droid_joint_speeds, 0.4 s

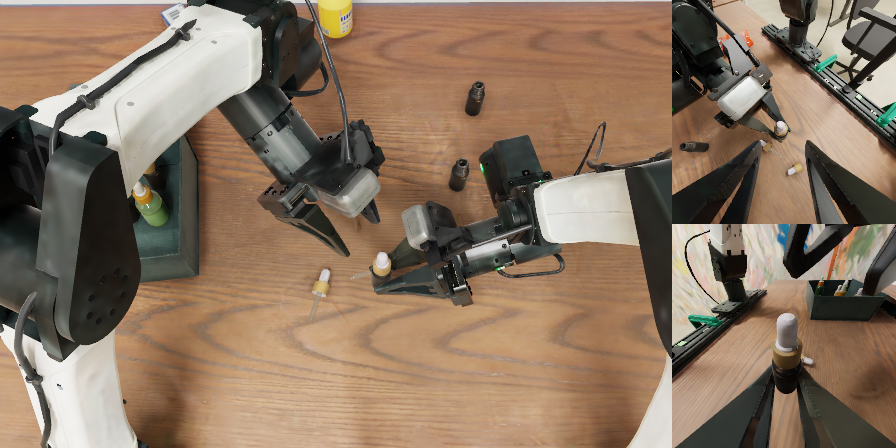R joints 15 111 49 -21 -73 -82, 245 -15 85, -22 93 -28, 97 23 -1, 22. L joints -21 117 96 -87 46 114, 263 17 169, -46 -59 -66, -79 61 1, 45. Camera 6 -4 711, 44 7 -90, 5 -100 -5

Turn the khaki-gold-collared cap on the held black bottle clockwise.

[0.00, 0.00, 0.00, 0.00, 0.00, 0.00, 0.89, 0.00, 0.00, 0.00, 0.00, 0.00, 0.00, 0.49]
